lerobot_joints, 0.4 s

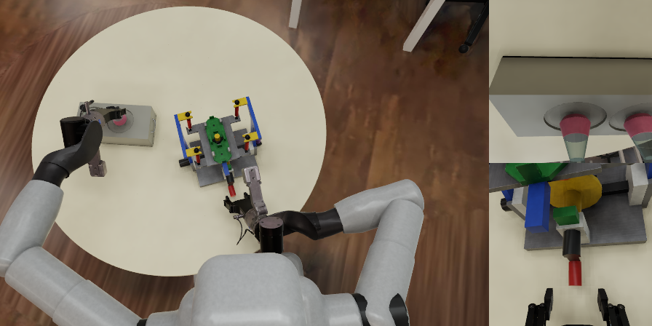R joints 64 33 -106 -125 106 -15 -70, 339 5 69, 60 29 -74, 15 -96 -25, 52. L joints -91 52 110 -66 75 -33 -7, 647 362 143, 64 -8 -77, 13 99 0, 20. Camera 63 -4 1176, 33 -2 -94, -11 -99 -2
{"right_j1.pos": 63.9, "right_j2.pos": 33.0, "right_j3.pos": -106.0, "right_j4.pos": -125.3, "right_j5.pos": 106.3, "right_j6.pos": -15.2, "right_j7.pos": -70.4, "right_grip.pos": 74, "left_j1.pos": -91.5, "left_j2.pos": 51.8, "left_j3.pos": 110.0, "left_j4.pos": -65.8, "left_j5.pos": 75.4, "left_j6.pos": -33.1, "left_j7.pos": -6.7, "left_grip.pos": 29}

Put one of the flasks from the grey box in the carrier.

{"right_j1.pos": 63.9, "right_j2.pos": 33.0, "right_j3.pos": -106.0, "right_j4.pos": -125.3, "right_j5.pos": 106.3, "right_j6.pos": -15.2, "right_j7.pos": -70.4, "right_grip.pos": 74, "left_j1.pos": -92.8, "left_j2.pos": 52.3, "left_j3.pos": 109.8, "left_j4.pos": -66.5, "left_j5.pos": 75.2, "left_j6.pos": -34.5, "left_j7.pos": -7.1, "left_grip.pos": 0}
